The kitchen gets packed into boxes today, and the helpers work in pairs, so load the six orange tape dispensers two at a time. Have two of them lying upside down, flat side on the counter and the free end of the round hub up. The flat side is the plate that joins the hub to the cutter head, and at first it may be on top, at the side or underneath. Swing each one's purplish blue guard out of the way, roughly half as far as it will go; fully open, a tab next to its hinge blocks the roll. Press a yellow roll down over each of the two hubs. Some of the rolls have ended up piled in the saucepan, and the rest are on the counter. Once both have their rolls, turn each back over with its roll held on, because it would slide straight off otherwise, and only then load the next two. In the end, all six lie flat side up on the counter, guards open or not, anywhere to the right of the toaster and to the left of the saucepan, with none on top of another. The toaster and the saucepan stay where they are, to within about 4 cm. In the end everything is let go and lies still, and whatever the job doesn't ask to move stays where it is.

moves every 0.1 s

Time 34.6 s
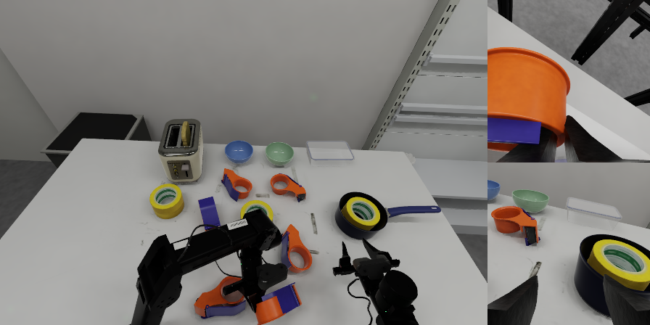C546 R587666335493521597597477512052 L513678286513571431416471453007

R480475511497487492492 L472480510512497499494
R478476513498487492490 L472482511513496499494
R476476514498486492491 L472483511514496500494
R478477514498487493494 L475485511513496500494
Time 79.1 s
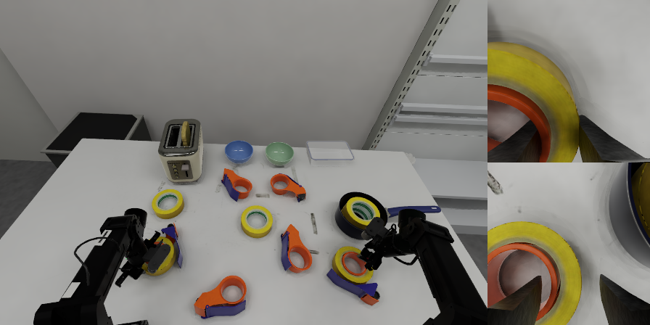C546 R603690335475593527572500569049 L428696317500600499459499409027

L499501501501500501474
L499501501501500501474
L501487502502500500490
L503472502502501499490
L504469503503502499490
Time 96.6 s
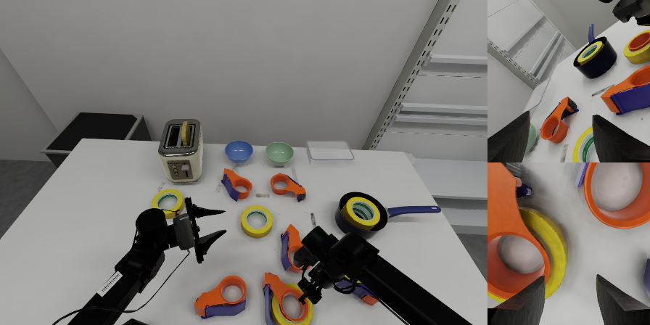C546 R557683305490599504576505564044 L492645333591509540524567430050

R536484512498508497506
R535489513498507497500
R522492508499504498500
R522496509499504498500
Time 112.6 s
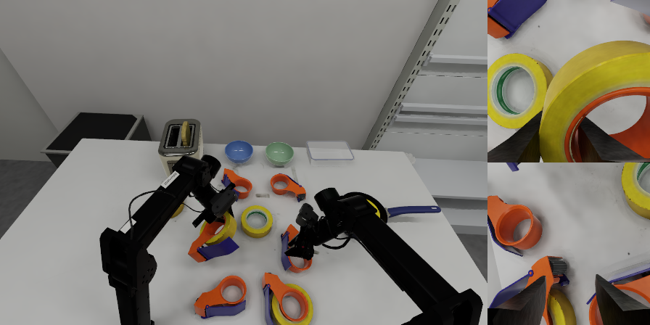C546 R538673326437577491538541583041 L492670348547588492434529431027

R521522490508490475500 L493511494496501517490
R521521490509490476500 L493512494496500517490
R521520490509490476500 L492512494495499517490
R522520490508491475500 L491513494495499518490
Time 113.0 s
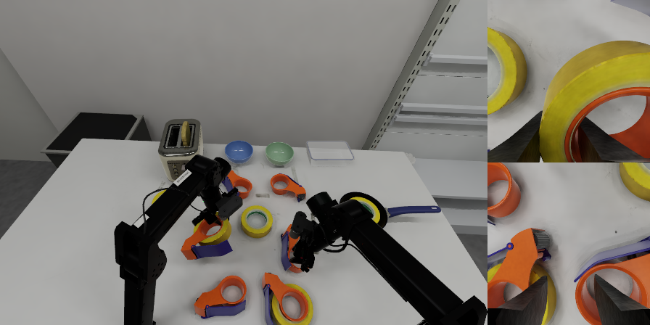C546 R542677323457590497537520591039 L487676349523597491427511432027

R523521490507491474500 L491514494496500519490
R521518491505493479500 L492522493496499517490
R518514493503494484500 L494526492496499513490
R514510496501496489500 L497519492496498507490
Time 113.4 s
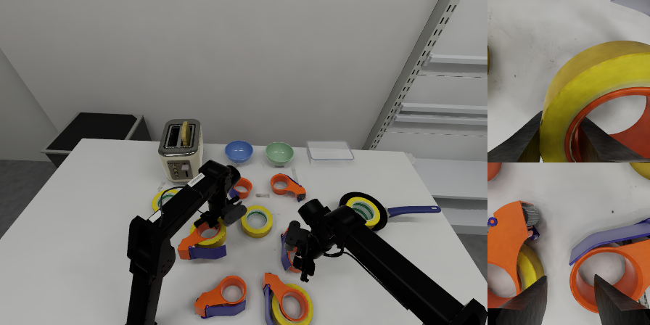C546 R545680321473596502534508594039 L483685350501600490426494433027

R513508496501497490500 L501517492497498502490
R513508496500497491500 L503516492497498499490
R512508497500497491500 L504515492497499499490
R512508497499497492500 L504507492497499498490
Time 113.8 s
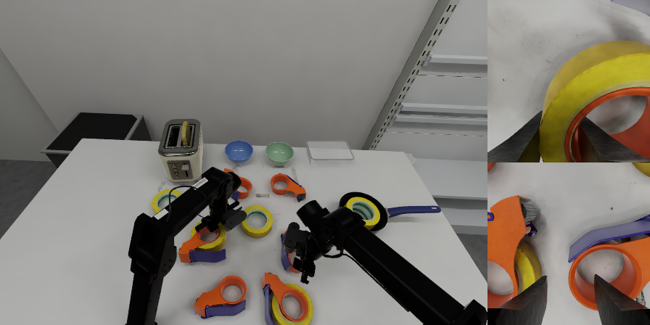C546 R546681321476597503533505594039 L483692350499600491426493433027

R512508496499497492500 L504505491497499498490
R512508496499497491500 L504506491496499498490
R512508497500497491500 L504506491496498499490
R512507497499497492500 L504502491497498498490
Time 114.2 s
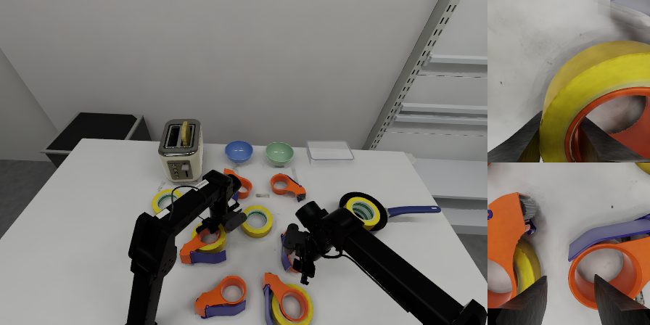C546 R546681321478597504532503595039 L483695350499600491426494433027

R512507497499498492500 L504503490496499499490
R512507496500497492500 L504504490496499499490
R512508496500497491500 L504505490496499499490
R512507497499497492500 L503504490496498499490
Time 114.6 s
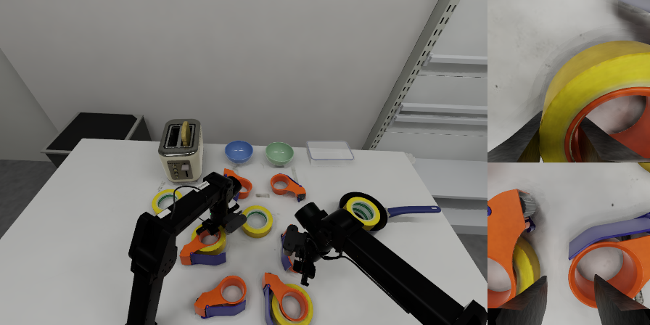C546 R546682321479598505531502595039 L482696350498600491426493433027

R512507497499497491500 L504502491496498498518
R513508496500497491500 L505501492496498497518
R512507496500497491500 L506501492496499497514
R512507497499498492500 L506500491496499497500
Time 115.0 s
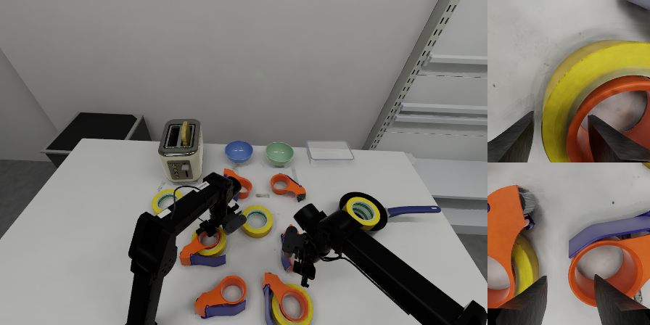C546 R547682320481598506530500595039 L482697350498600491426493433043

R511506498499498493500 L506500491496499497500
R511506498499498493500 L506500491496499497500
R511506498499498493500 L506500491496499497500
R511506498499498493500 L506500491496499497500
R511506497499498493500 L504499492497499498500
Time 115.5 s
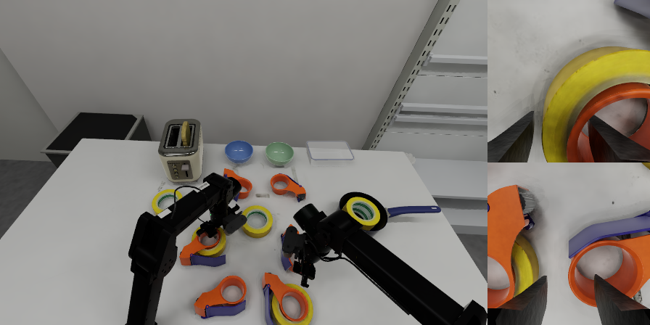C546 R547682320482598506530500595039 L483697348500599489426493433043

R511506497498498493500 L502499495
R509505497498499495500 L501499497
R508504498499499495500 L501499498
R507503498499499496500 L501499498
R507503498499499496500 L501499498
R507503498499499496500 L501499498
R507503498499499496500 L501499498
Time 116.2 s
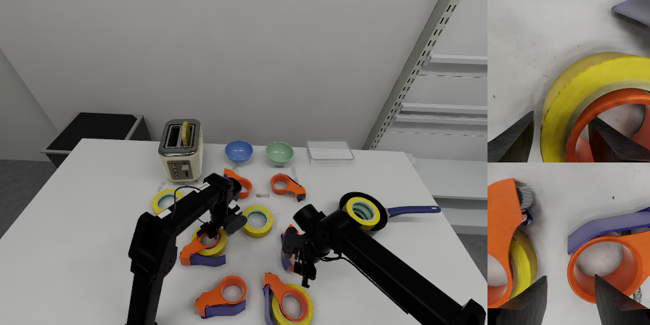C546 R548683320484599505530500595039 L484697348501599488426492433043

R507503498499499496500
R506503498499499497500
R504503499
R502501499
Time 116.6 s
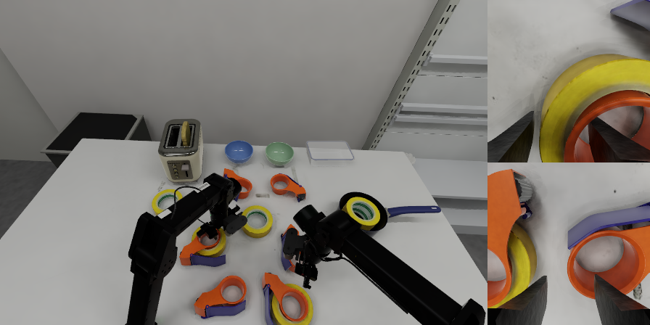C546 R549683320487599505529500596039 L484697347501599488427492433043

hold
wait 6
R500510501501499501500 L499485502
R499519501502498503500 L499470504
R498517503502498504500 L499472503
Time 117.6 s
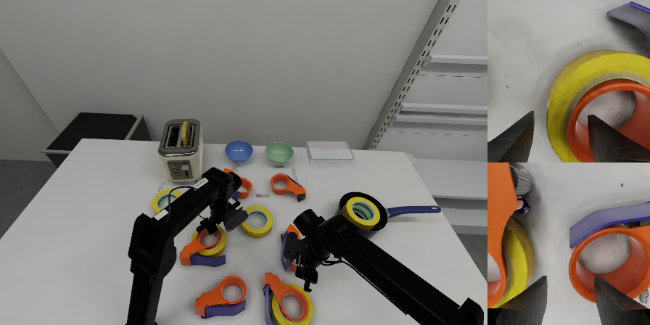C546 R550688319486599505528499596039 L484690349502599489427494432043

R495516504502499504500 L503482504499494497500
R493520504 L508486507500489492500
R494517503 L513493510502485489500
R494512502 L516499511503483487500
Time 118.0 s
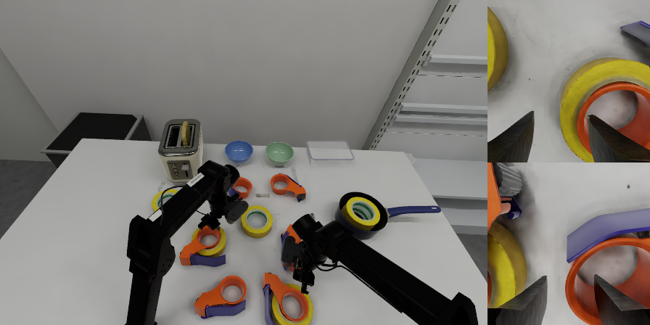C546 R549695320485599506527499596039 L487685351513599491436501423043

R495505501501500502461 L518502512503483486496
R496502501500500501461 L517503513503482486500
R497500501500501501475 L517502513503482485495
R498499500500501501494 L518500513503482485500
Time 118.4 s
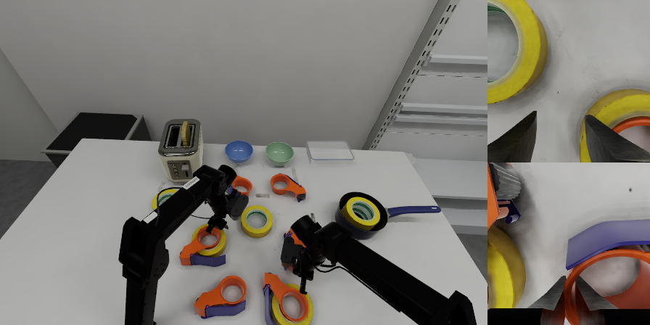C546 R548696320484599506527499596006 L493686353530595498456512411038

R499499500500501501494 L518499513503483484500
R499499500500500501494 L517498513502483484500
L516495512501483483500
L516494511501484482500
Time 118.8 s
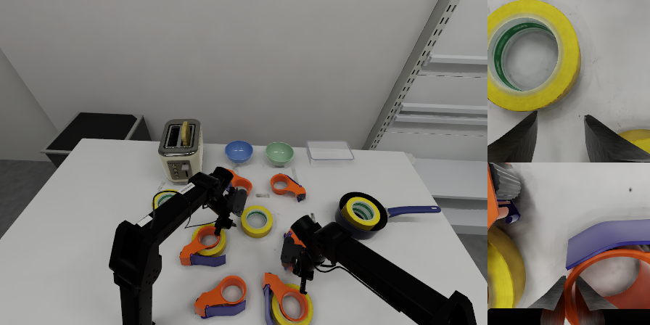C546 R548696320484599506527499596006 L499685356547588507479519404038

R498484500501500502494 L515492510500486482500
R497469500501499503494 L514491509500487483500
R496469501502499503494 L510493508500491487500
R493477498504496509494 L510491507499491486500
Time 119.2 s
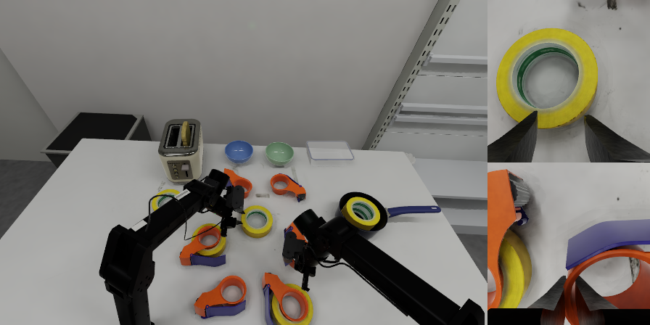C546 R548688320481598507526498597006 L504683357561578513496519402038

R489481495507493514494 L511489505498489483500
R485481496510491518494 L512486503498489480500
R483484498511491518494 L512483502497490479500
R483486498511491519494 L510482500496491479500
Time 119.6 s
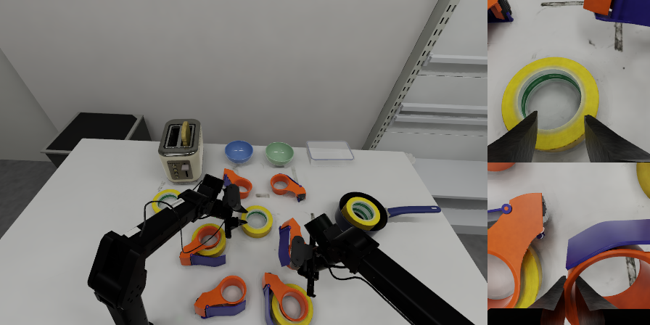C546 R544683318464592513518493598006 L507680357574565518511514402038

R483485498511490519494 L508481497495492479500
R482484499511490520494 L507480493495494478500
R482484499511490520494 L505478491494496478500
R482483498512490520494 L503477486494498478500
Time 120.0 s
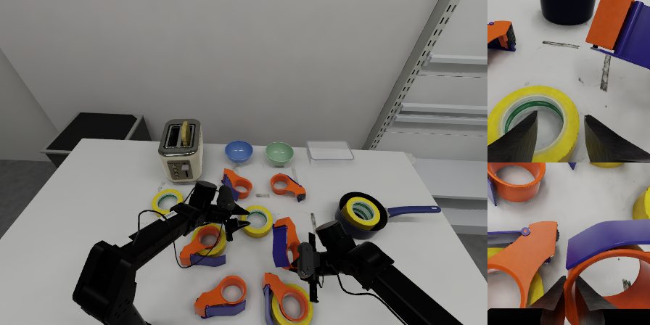C546 R539679316443580518510485598006 L509674352587546519521499402038

R482481498512490520494 L501477483493499479500
R482480498512490520494 L499478477492502480500
R482480498512490520494 L497478473492503480500
R483481497512490519494 L495480468492505482500
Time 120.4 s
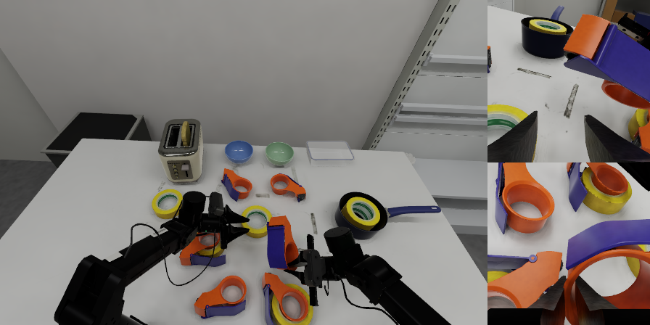C546 R533674314423561520504473596006 L509667341597523511516479404038

R485481497512491518494 L493482467493507485500
R488483498510493514494 L493485475495506489500
R489483499509493514494 L493487474495506489500
R489484498509493514494 L492488472494506489500
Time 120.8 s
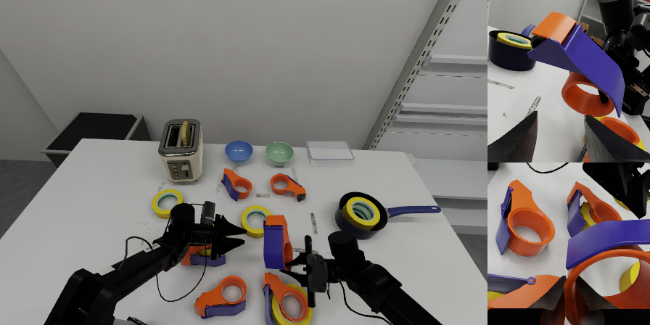C546 R529671313413546518501464593006 L506663329600508501504467406038

R490484497508493514494 L493488473495506490500
R492486498506496510494 L495489485498503494500
R491484498508494512494 L498493496501500497500
R488483496510492516494 L499496501
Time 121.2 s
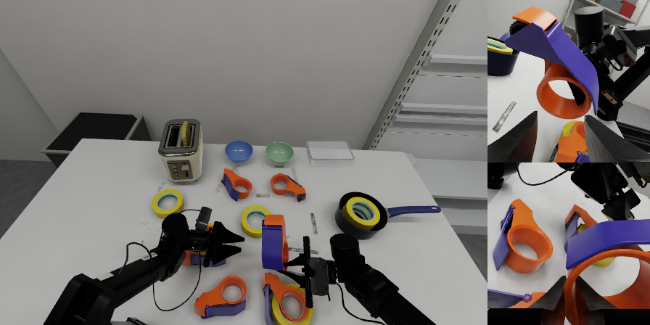C546 R527668312407533516500458591006 L505660323600502495496463407038

R487481494511491518494 L499498502
R489480495511492517494 L499498502
R491481496509493514494 L499498502
R494486497506495509494 L499498503
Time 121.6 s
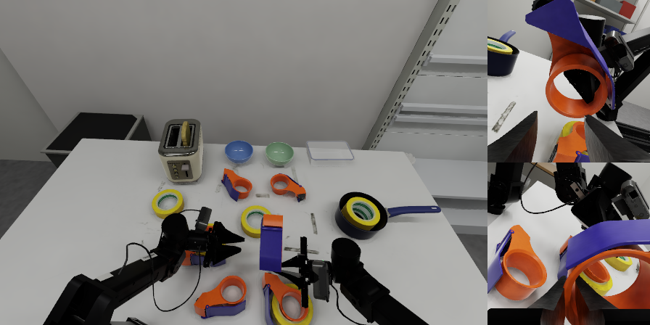C546 R523664311402516510501449586006 L505660323600502495496463407038

R495488497506496508494 L499499503
R494489496506496509494 L499499503
R494487496507495510494 L499499503
R494486496507495510494 L499499503
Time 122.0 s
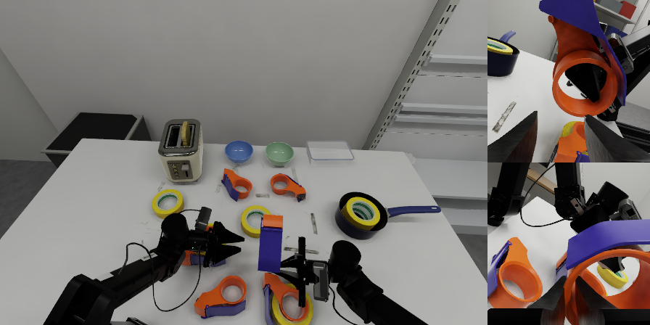C546 R521662310401508507501446584006 L505660323600502495496463407038

R496488497506496508494 L500499502
R498491498504498505494 L500499502
R499493498502499502494
R499495498
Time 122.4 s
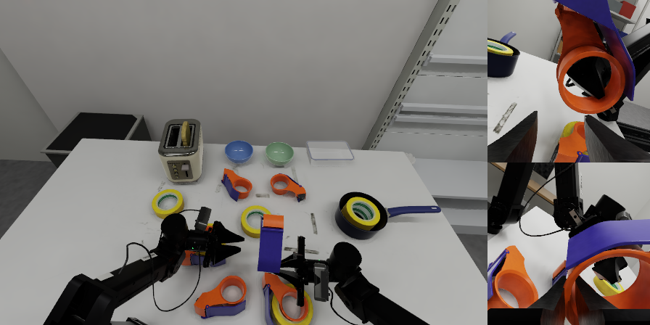C546 R520660309400502504502443582006 L505660323600501496496464407038

R499496499
R500496500
R500495500
R500495500
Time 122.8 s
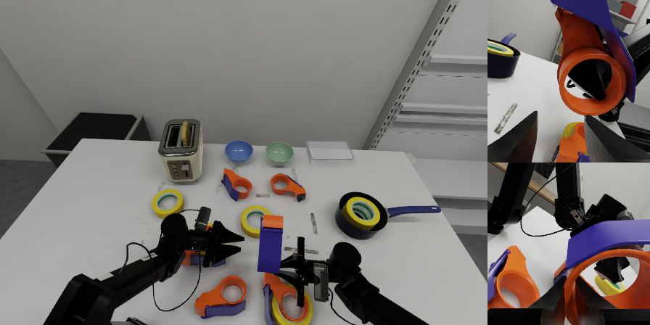C546 R520660309400502503502443582006 L505660323600501496497464407038

R500495500
R500495500
R500495500
R500496500
R499497501
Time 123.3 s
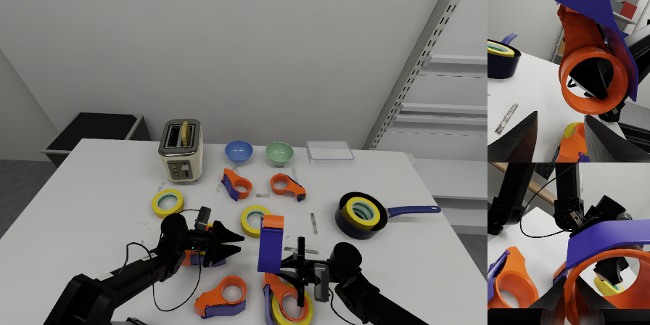C546 R520660309400502503502443582006 L505660323600501496497464407038

R499498501
R500498500
R500498500
hold
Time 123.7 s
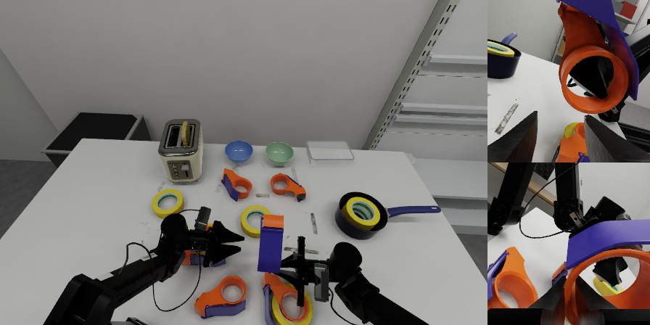C546 R520660309400501503502442582006 L505660323600501496497464407038

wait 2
L513499499497500501500
L525498498494500502500
L519497500495500502500
L517498502496499502500
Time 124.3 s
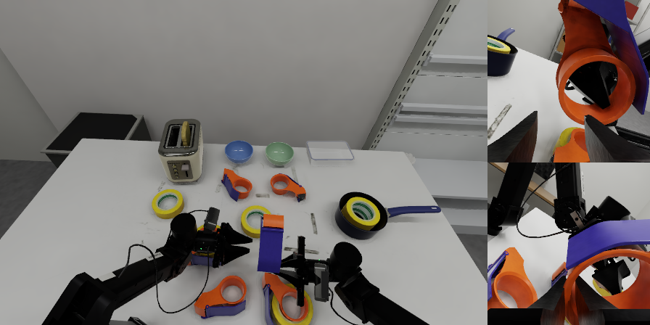C546 R520659309400501503502442581006 L511659322600503496498459409038

L519498501496499501500
L518498500497500501500
L514499501
L513499502
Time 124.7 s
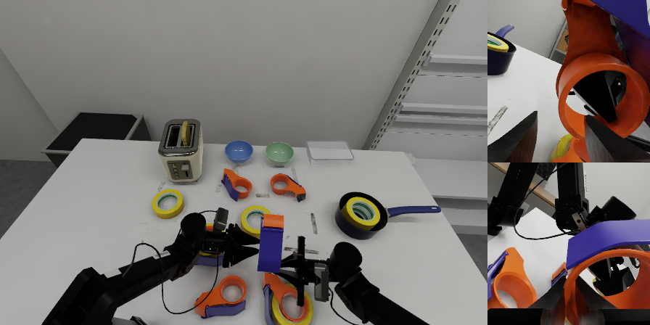C546 R520659309400501503502442581006 L517660322600504496498457410038

L511498502
L510497502
L509497501
L506498501
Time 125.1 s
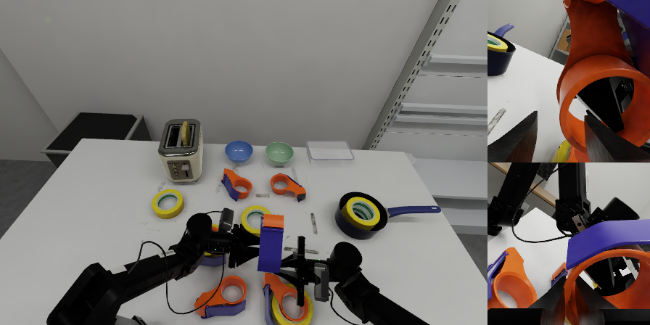C546 R520659309400501503502442581006 L520660322600505496498457410038

L506497501
L507498501
L507497501
L504497501500500499463
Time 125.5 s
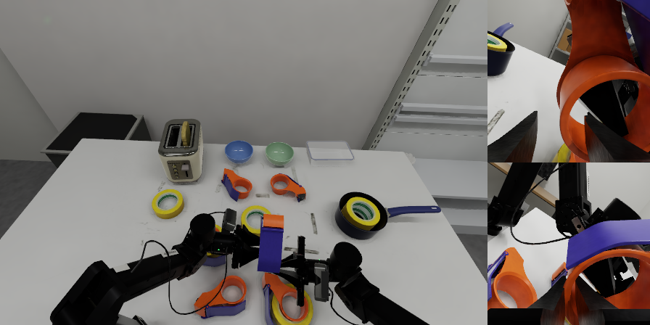C546 R520659309400501503502442581006 L523660322600505496498457410031

L502496501500500499463
L501497501500500499477
R500499497 L501498503500499500491
R500499498 L501498503501499500491
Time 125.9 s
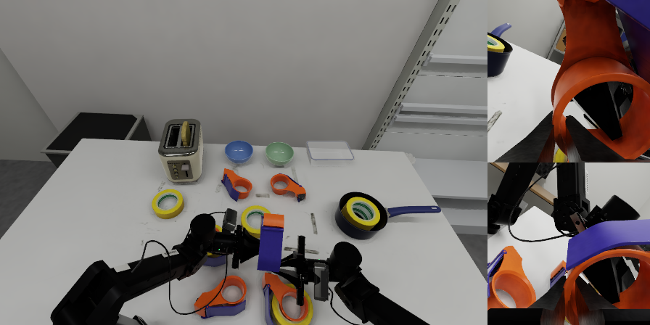C546 R520660310400501505503442582006 L523660321600504495497456410010

R500500498 L501498503501499500491
R500500498 L500498503
R500500498 L500498503
R500500498 L501498503
R500499498 L501498503
R500499498 L500498503
R500500498 L500498503
R500500498 L501498503
R500499498 L501498503
R500499498 L500498503
R500500498 L500498503
R500500498 L501499503
R500499498 L501498503
R500499497 L500498503
R500500498500499501526 L500498503
R499500498500499500526 L501498503
R500500499500500500519 L501498502501500500493
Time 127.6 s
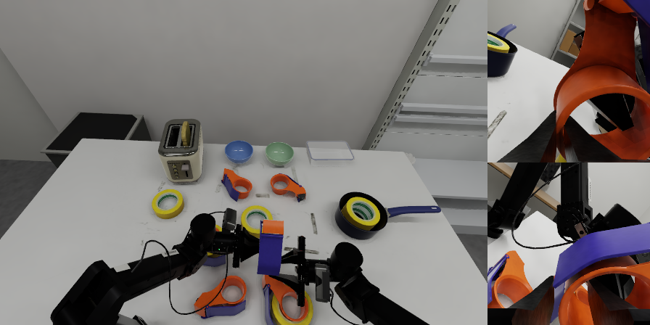C546 R520658308400500502501441580029 L523660322600505497500456410007

R500504502 L501497500501500499494
R500505503 L501496500501500499494
R500505503498502499500 L501496500501500499494
R500505503498502499500 L500496500
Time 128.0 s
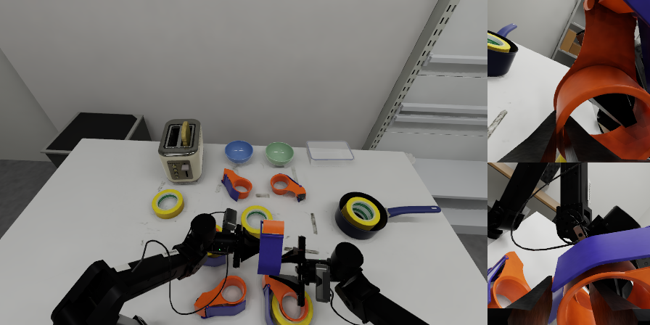C546 R520658308400499501502440580030 L523661322600505497500456410007

R510506503498502499500 L494496500
R521507502498502498500 L487496500
R527508502496503498500 L477498500501501502494
R528510502493503497500 L470499500500501506494
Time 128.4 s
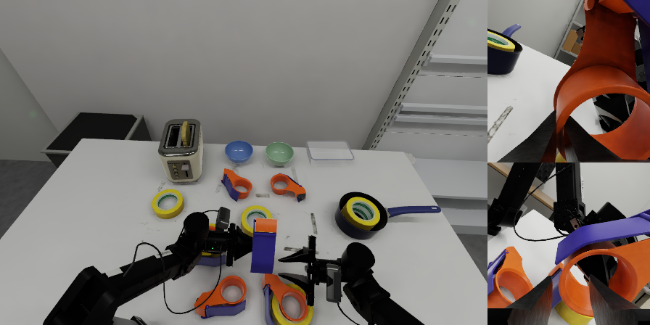C546 R527657309400499504504440580030 L518660323600506499501456410007

R521512506489506497500 L465503501500501511494
R514513509486509496500 L463506501499501515494
R508512509487509496500 L472505500499502513494
R507512511486510496500 L472506498499502513494
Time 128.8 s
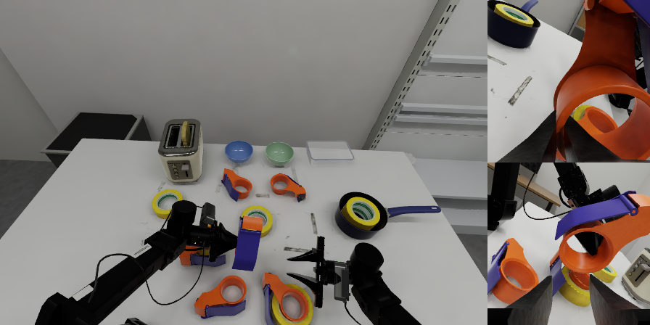C546 R533660311401503512508449586030 L504663325597525501512456411007

R508510513486511496500 L468506498499502515494
R507509511488510497500 L473503498500502512494
R508510511487510497500 L472505497499502512494
R509511512486512496500 L467505500499501514494
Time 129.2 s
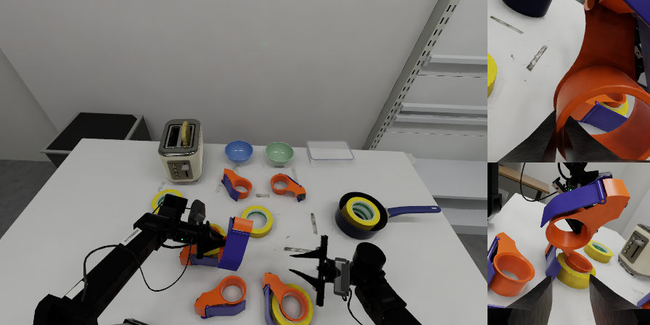C546 R536661314403508522517460590030 L492666327591542501520458412007

R508510511487510496500 L472502499500501511494
R508510511487510496500 L473503497499501512494
R509511512486511496500 L469502500499501513494
R508510511488510497500 L473501500499500511494
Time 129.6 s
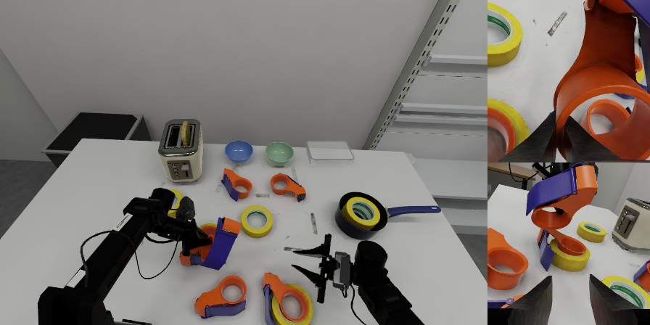C546 R538663318405514529524471593030 L481668328582557501528461412007

R505509507492507498500 L473501499499501511494
R503506503496504499500 L469500501499500513494
R502505502498502499500 L474500501499500511494
R502506502498502499500 L473500500498500511494
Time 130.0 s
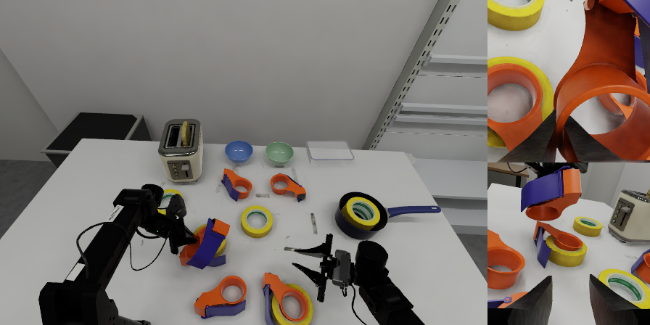C546 R539663319407516533528475593030 L468670329569572501535468412007

R501506502498502499500 L469500501498499513494
R501506501498502499500 L474499501498499511494
R501506501498502498500 L474499500498499511494
R501506501498501498500 L469499501498499512494
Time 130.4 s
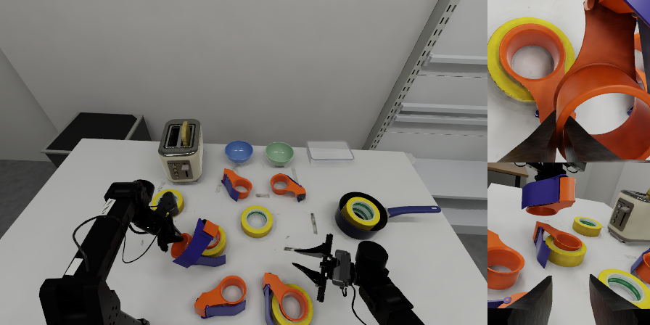C546 R539664319407516533528475593030 L456672330555584501542474413007

R502506502497501499500 L474498501498499510494
R501505502 L474500501498499511494
R501504501 L470501501498498513494
R501504501 L474501501498498511494
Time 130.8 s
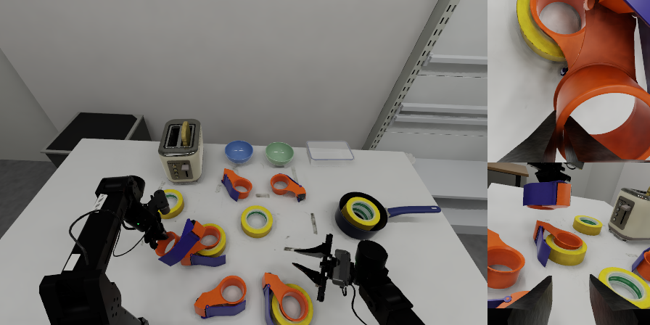C546 R539664319407517533528476593030 L446673332540591501547480414007

R501504501 L474502501498499511494
R501504501 L470504502498499513494
R501504501 L473503501499499511494
R501504501 L473504502499499511494
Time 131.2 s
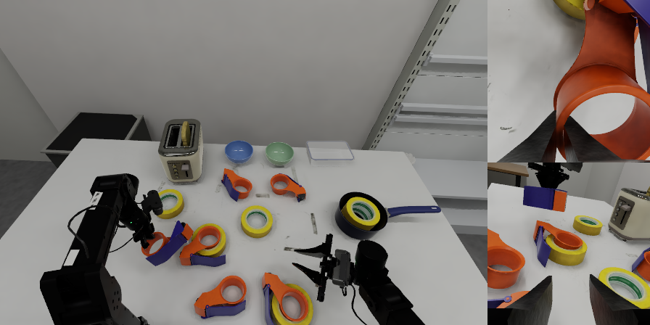C546 R539664319407517533528476593030 L433676333522598500551488415007

R501504501 L470506504499498513494
R501504501 L473506504499498512494
R501503501 L476512503500499511494
R501502500 L476519502499499510494
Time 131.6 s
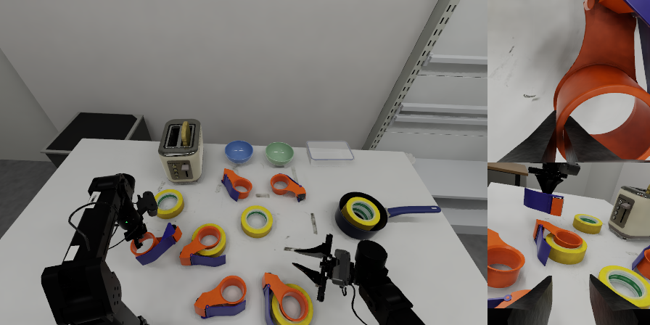C546 R539664319407517533529477593030 L422680334505600499553497415007

R500502500 L480518501499499508494
L490518501500499504494
L499519500
L501519500
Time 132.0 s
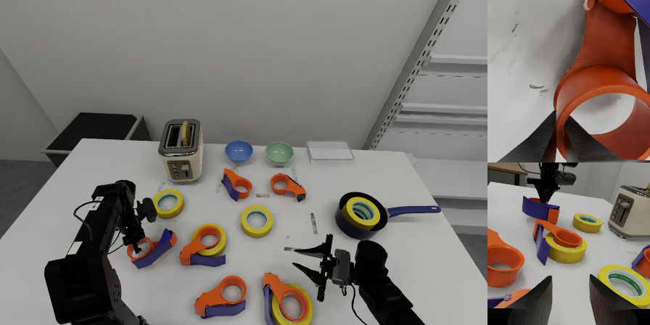C546 R539664319407517533529477593030 L418687334498600499554500416007

L502515501
L502508500
L503507499
L503507499
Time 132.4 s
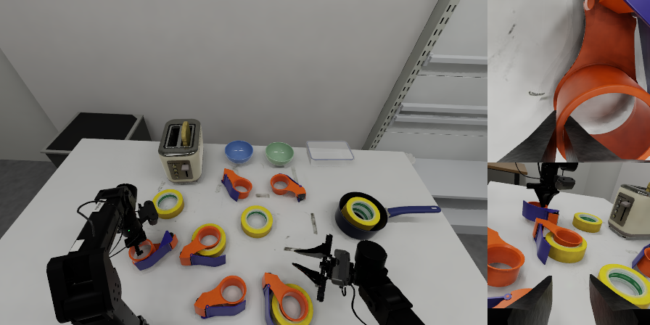C546 R539665319407518533529477593030 L417692335498600499554501416007

L503508499
L503507499
L503507499
L503507499
